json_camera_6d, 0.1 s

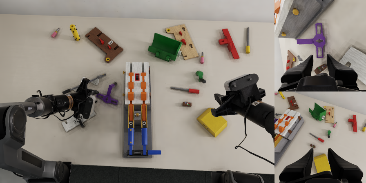R 269 11 668, -24 -29 93, 93 -34 14, 33. L -174 21 863, 52 -12 85, -31 90 31, 33. Camera 840, -1 -38 -93
{"right": {"position": [0.269, 0.011, 0.668], "rotation": [-0.278, -0.895, -0.348, 0.930, -0.342, 0.136], "gripper": 0.033}, "left": {"position": [-0.174, 0.021, 0.863], "rotation": [0.800, 0.422, -0.427, -0.306, 0.899, 0.315], "gripper": 0.033}}

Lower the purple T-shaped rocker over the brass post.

{"right": {"position": [0.269, 0.011, 0.668], "rotation": [-0.279, -0.895, -0.348, 0.930, -0.342, 0.136], "gripper": 0.034}, "left": {"position": [-0.170, 0.017, 0.870], "rotation": [0.797, 0.429, -0.425, -0.309, 0.894, 0.324], "gripper": 0.033}}
